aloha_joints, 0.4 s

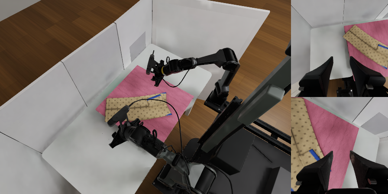R joints 38 97 -76 -27 51 25, 378 -110 228, 53 -2 -85, 37 -89 25, 43. L joints 1 60 -63 -4 61 12, 277 305 328, 55 -4 -84, -11 -99 -3, 48. Camera 10 463 1116, 31 -41 -86, -80 -60 0
[0.016, 1.053, -1.100, -0.071, 1.070, 0.203, 0.48, 0.655, 1.701, -1.333, -0.470, 0.894, 0.441, 0.44]

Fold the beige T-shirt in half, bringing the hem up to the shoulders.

[-0.013, 1.520, -1.372, -0.227, 0.999, 0.535, 0.36, 0.338, 1.402, -1.142, -0.321, 0.919, 0.387, 0.44]
